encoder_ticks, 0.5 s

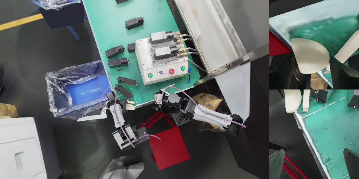R joints 42 52 29 -7 -15 -9, 195 -3 139, 45 75 -49, 86 -51 2, 87. L joints 4 97 52 -48 7 -62, 238 196 15, -6 -13 -99, 92 -39 0, 53. Camera 172 147 1117, 15 -6 -99, -39 -92 0
2523,2645,2380,1968,1880,1942,87,2095,3155,2637,1497,2131,1339,53

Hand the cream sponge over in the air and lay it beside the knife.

2523,2645,2380,1968,1880,1942,87,2088,3122,2669,1467,2131,1334,53
